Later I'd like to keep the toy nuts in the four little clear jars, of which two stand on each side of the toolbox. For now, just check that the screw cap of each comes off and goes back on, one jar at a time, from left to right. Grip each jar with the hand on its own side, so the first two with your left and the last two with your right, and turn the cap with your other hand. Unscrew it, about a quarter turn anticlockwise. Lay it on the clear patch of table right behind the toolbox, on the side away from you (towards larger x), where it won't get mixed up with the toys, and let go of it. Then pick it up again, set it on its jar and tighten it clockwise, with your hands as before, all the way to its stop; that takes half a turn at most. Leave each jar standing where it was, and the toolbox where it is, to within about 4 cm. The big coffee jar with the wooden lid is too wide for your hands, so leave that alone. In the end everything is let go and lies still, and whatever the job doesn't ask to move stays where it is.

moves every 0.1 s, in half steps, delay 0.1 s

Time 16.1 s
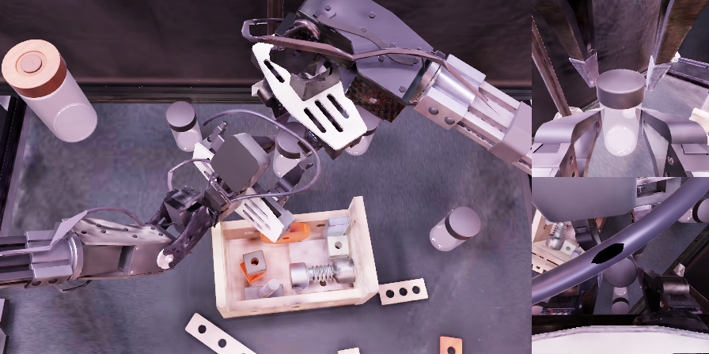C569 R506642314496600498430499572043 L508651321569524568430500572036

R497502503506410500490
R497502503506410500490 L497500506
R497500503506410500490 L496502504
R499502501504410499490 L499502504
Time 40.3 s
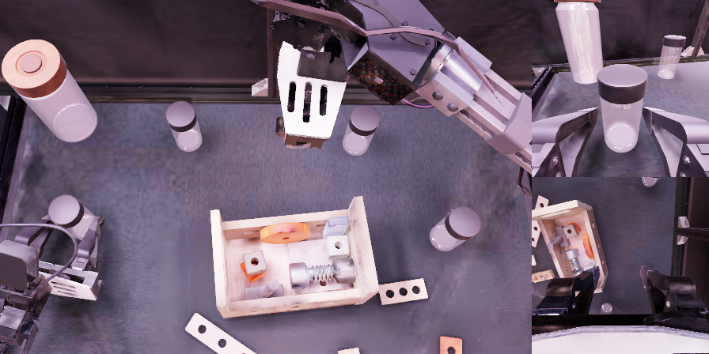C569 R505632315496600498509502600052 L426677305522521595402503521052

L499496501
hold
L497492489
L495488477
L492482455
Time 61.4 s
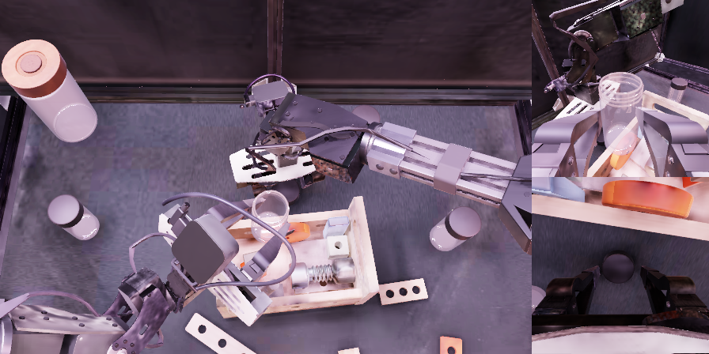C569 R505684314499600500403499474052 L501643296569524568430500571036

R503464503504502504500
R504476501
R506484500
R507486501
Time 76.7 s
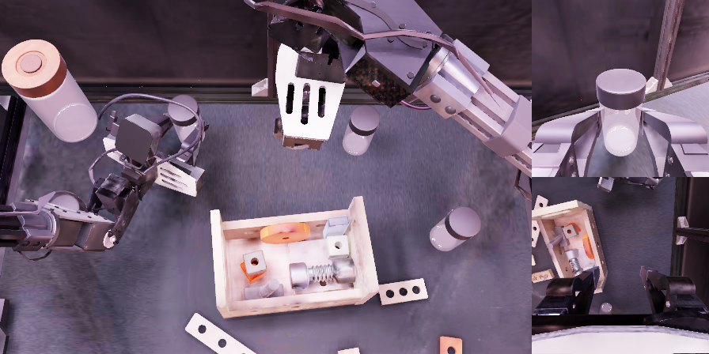C569 R505632315496600499509501600052 L467672343543519588410502543035

L489536500
L490532498
L493526499
L492522500
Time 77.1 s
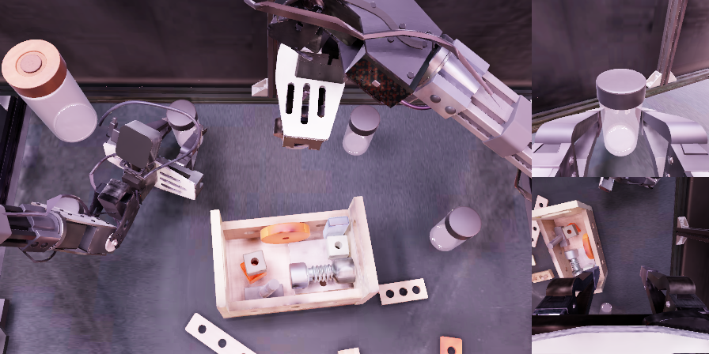C569 R505632315496600499509501600052 L466675343542519588410502543035

L493520499
L493518501
L494516500
L493518501
L493514499
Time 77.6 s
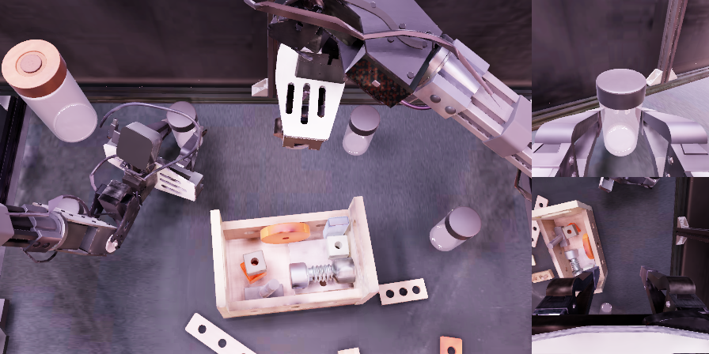C569 R505632315496600499509501600052 L466676343542520588410502543035

L496506501
L496508501
L496508501
L496506501
L497506500
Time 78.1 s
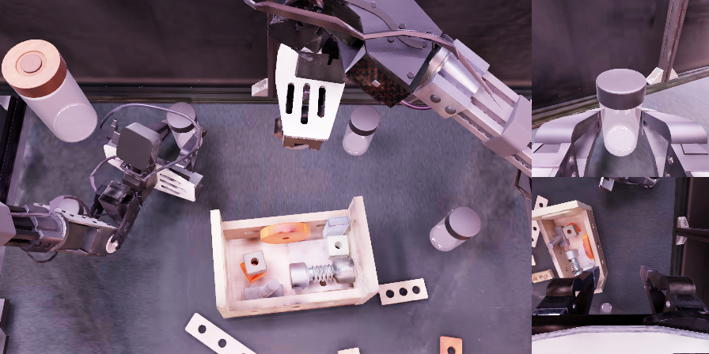C569 R505632315496600499509501600052 L466676343542520589410502543035

L497508500
L497504500
L497504500
L497504500
L497504500
L497504500499500501518
L497504500499500501518
L497502500499500501515
L506490497
L509488497
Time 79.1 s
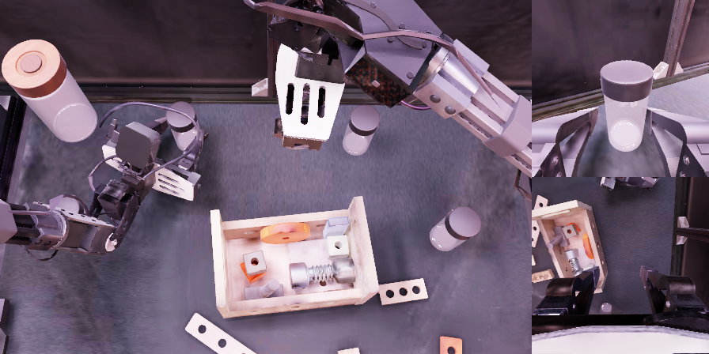C569 R505632315496600499509501600052 L464679343541522589409502542052

L509488497
L507488499
L500486486
L493482476
L486478457
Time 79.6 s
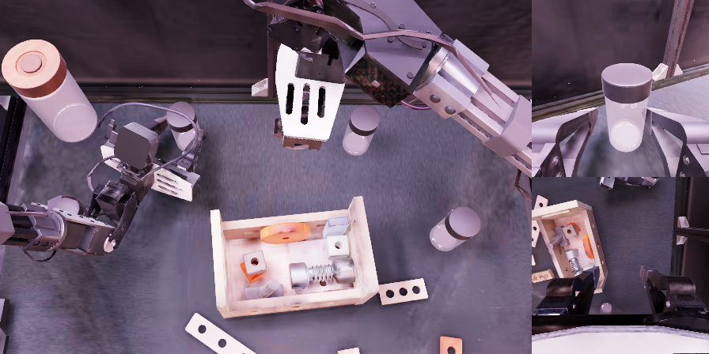C569 R505632315496600499509501600052 L464677343541522589409501542052

L479478442
R508506506513486499500 L484478449492506497500
R518512510521472496500 L490480462483512497500
R528506514534456498500 L493482470476516496500
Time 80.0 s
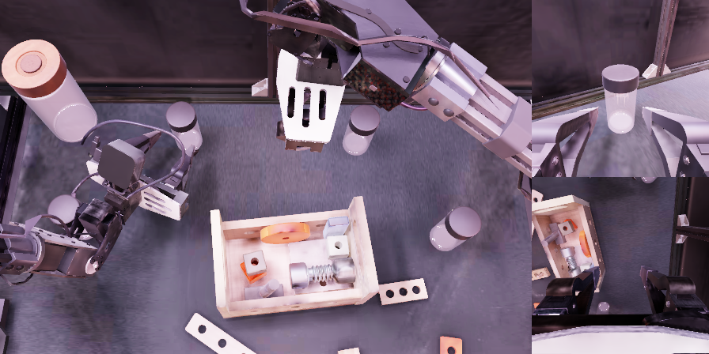C569 R507636317499600503502497600052 L462673333545524586411504546052

R531498512540450498500 L492484472469518497500
R534502512547442496500 L496480470465520498500
R539506515551438495500 L499478470463520500500
R541510516552434496500 L509476472463518502500
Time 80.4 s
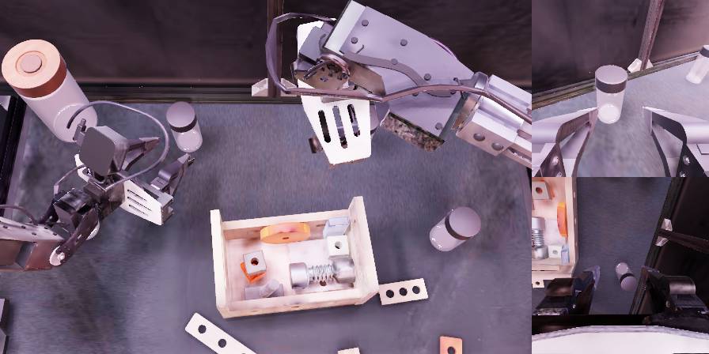C569 R515640320498596527469474591052 L462668328556538573418516554052

R539510517552432496500 L516476473463516505500
R538512519552432496500 L528468480462514507500
R538514519551432495500 L537458489462512507500
R539518517551424495500 L542454495460508511500
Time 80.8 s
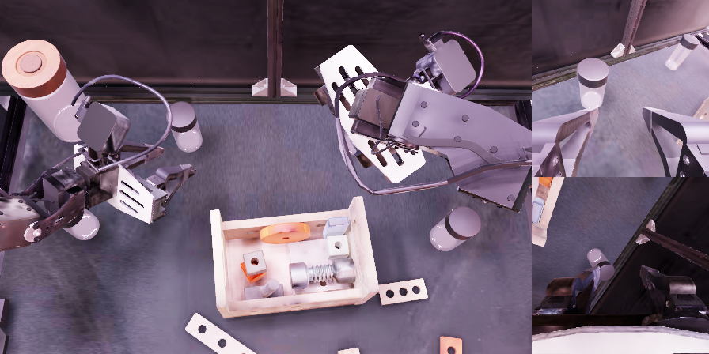C569 R523644323486585551436452561052 L466665322561556556422528556052

R545522520551420495500 L548448498460508514500
R552526527552414496500 L557442501457506517500
R556530529552410496500 L565436498456506518500
R551534523555414499500 L564442499460502522500
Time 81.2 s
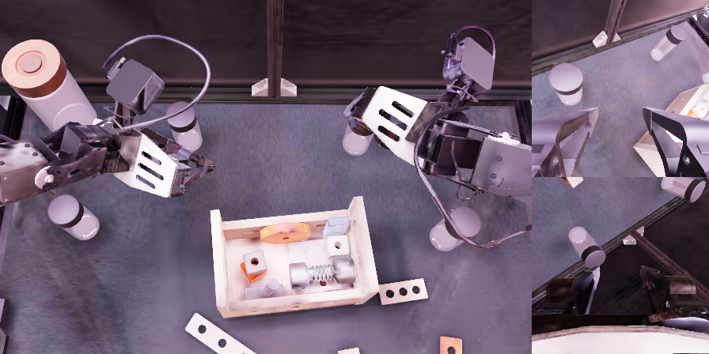C569 R531649326462570560417445512052 L474658321557572539422534553052

R539536512548424500500 L565442498464500524500
R525526503537448500500 L547460496480500517500
R521528504542454503500 L545464495484498518500
R524534507547452508500 L551458495483494522500
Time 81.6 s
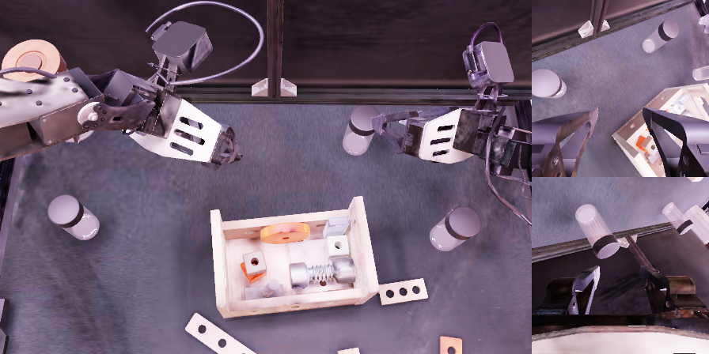C569 R539655329435553555424453456052 L483650320546586523417533545052

R530546513548448506500 L558450491480492525500
R527550510551446503500 L558448488481492527500
R518552504547446502500 L554452489486492525500
R511550503541450502500 L548456489488492523500
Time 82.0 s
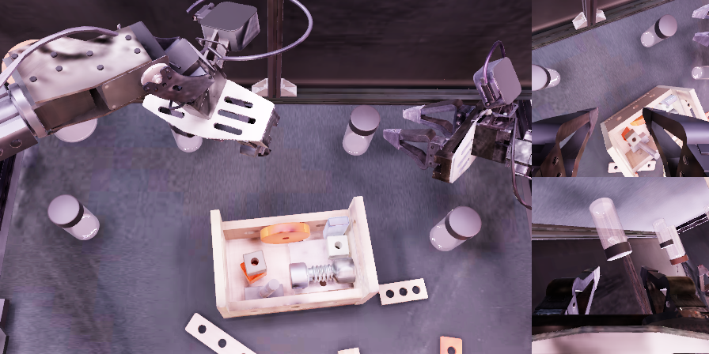C569 R544663331418537544445472422052 L492643318530594514410523536052

R507546507537458500500 L541460491491494520500
R498538513535462502500 L535464490491492517500
R494532514528470503500 L528466492496494513500
R496528513524474504500 L524470493496494510500
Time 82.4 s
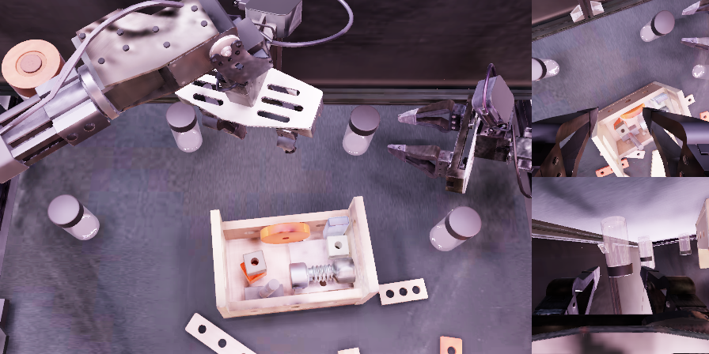C569 R545671333409530530466490407052 L498639316518598509406515532052

R493524510520480503500 L518476493496496507500
R494522508517484503500 L516478493499496504500
R496512507511490503500 L511482494
R499504507506496503500 L509486497
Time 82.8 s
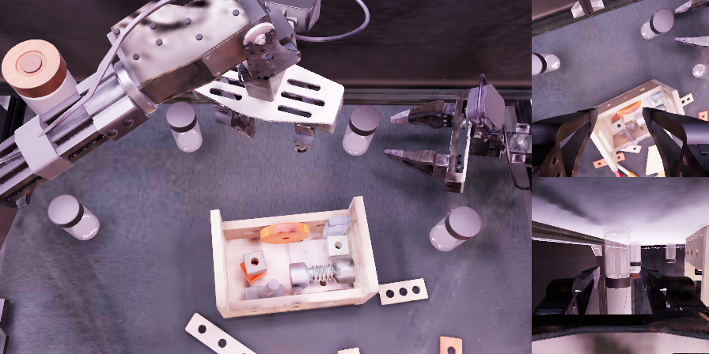C569 R544675333406527523476499403052 L500637315514599507405511530052

R499498507 L504486499
R499498507 L503488500
R499498504 L503488500
R497498506 L503488500
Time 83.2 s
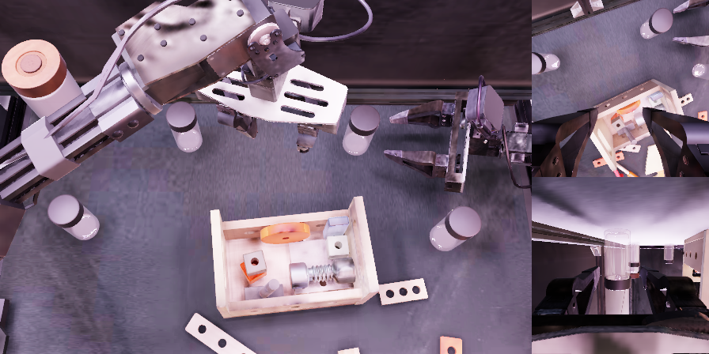C569 R544675333406527522477500403052 L500636315514599507405511530052

R500498506 L501490499
L501494499
hold
hold
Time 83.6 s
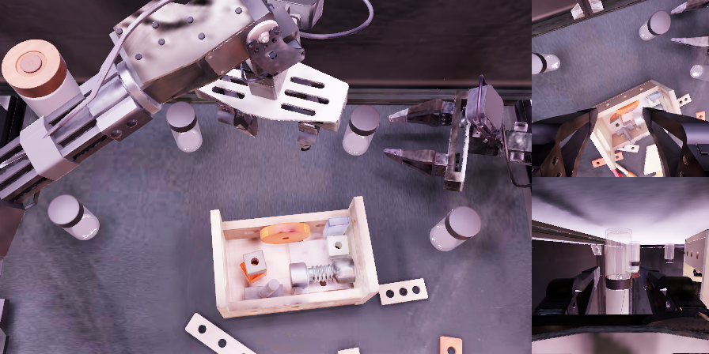C569 R544675334406526523477500403052 L500635315515599508405512529052

hold
hold
R480510503
R466516508
R463516505
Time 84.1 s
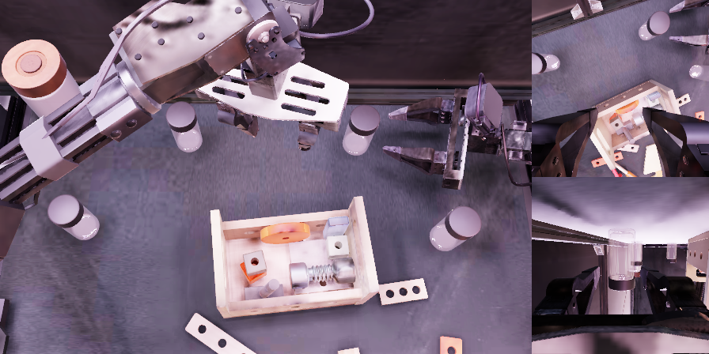C569 R543676336406525524475500403052 L500635315515599508405512529052

R460514500
R465510501
R470510501
R472508500
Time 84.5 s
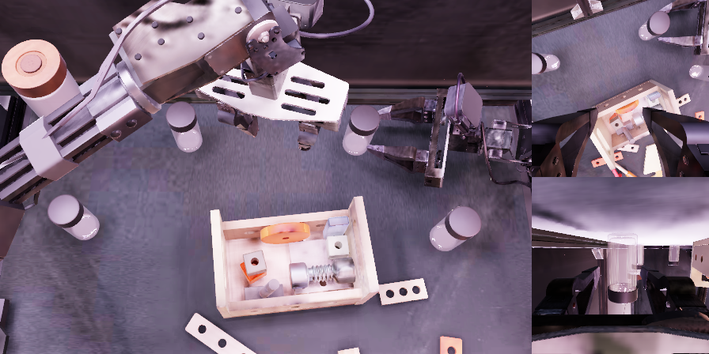C569 R537678337406525524476500403052 L500635315515599508405512529052

R476506498
R480504497
R483506497
R483506497
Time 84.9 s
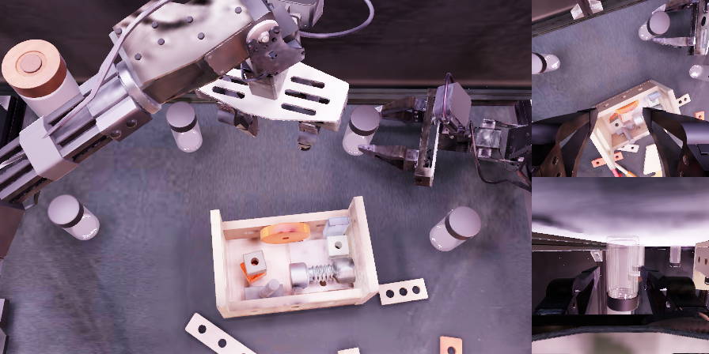C569 R535679338406525524476500403052 L500635315515599508405512529052

R482504496
R483502497
R487502496
R492502494
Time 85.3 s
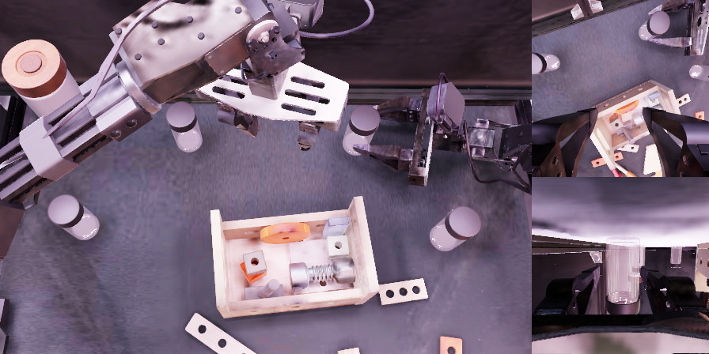C569 R533679338406525524476500403052 L500635315515599508405512529052

R493500496
R493502493
R493500493
R493500496
R497500497
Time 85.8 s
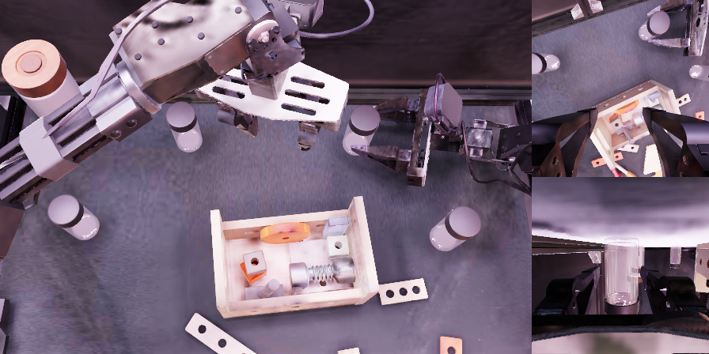C569 R532679337406526523476500403052 L500635315515599508405512529052

hold
hold
hold
R500500500500500500460
R500500500500500500460
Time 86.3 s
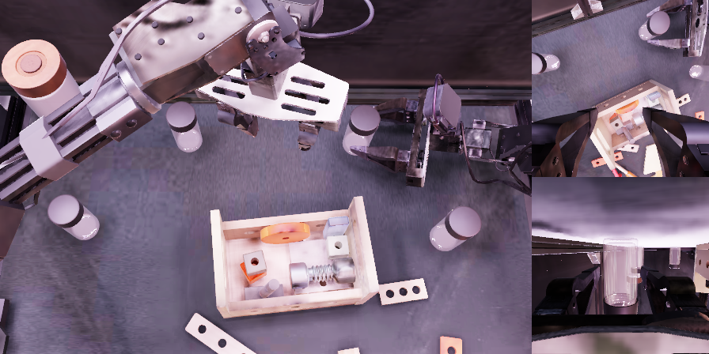C569 R532680337406526523476500403045 L500635315515599508405512529052

R500500500500500500461
R500500500500500500465
R499498499500500500465
R500500500500500500465
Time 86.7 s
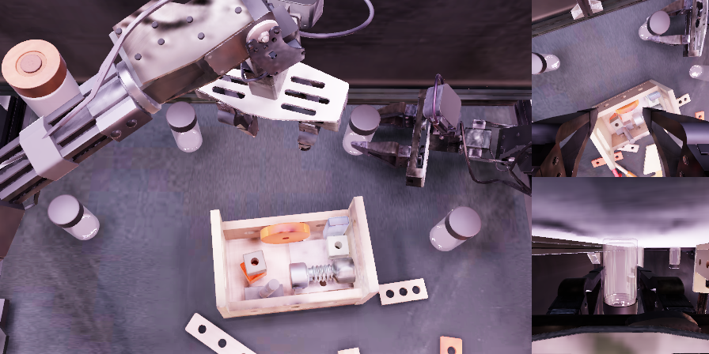C569 R532680337406526523476500403035 L500635315515599508405512529052

R500490500
R500482500
R499466496500510500490
R496452493503520500490
R490432484503532500490
R489420477503540500490
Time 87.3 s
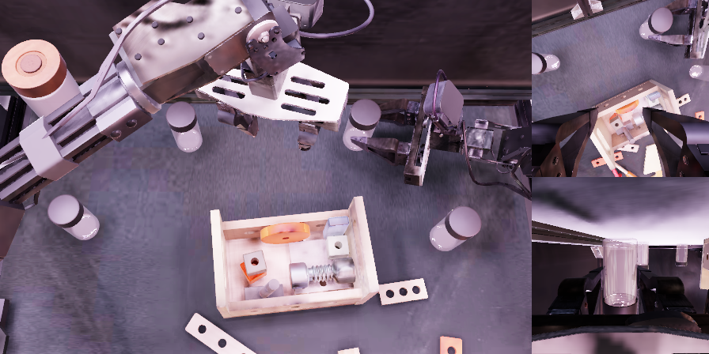C569 R531673337409526533466501406035 L500635315515599508405512529052

R485408470501548501490
R483402466501552501490
R481416466500548500490
R481432469499544501490
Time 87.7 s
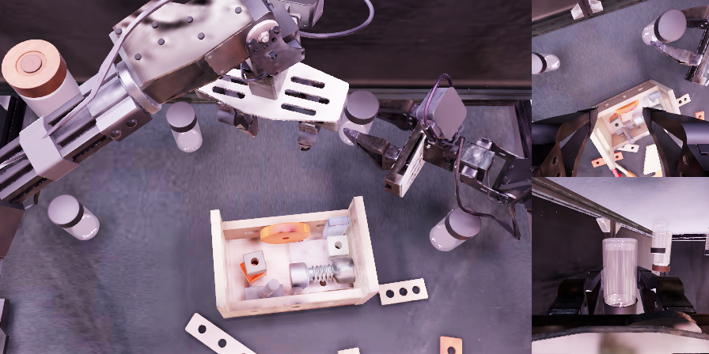C569 R528659333421525555444505417035 L500635315515599508405512529052

R478456471499540501490
R473468473500538503490
R464480469503542503490
R454486464507544501490
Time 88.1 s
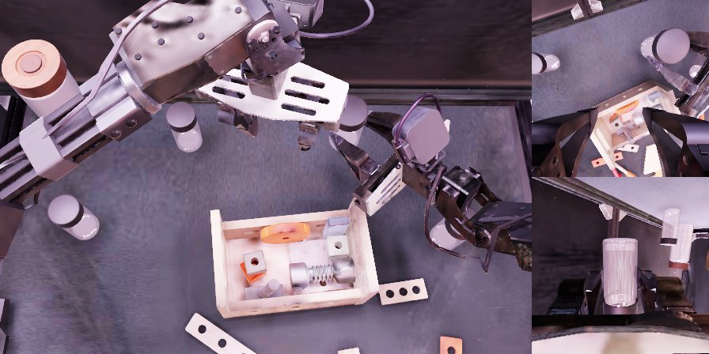C569 R522651326438525575425509435035 L500635315515599508405512529052

R444506463507544499490
R438516463507542496490
R439516470506536494490
R444510477504532496490
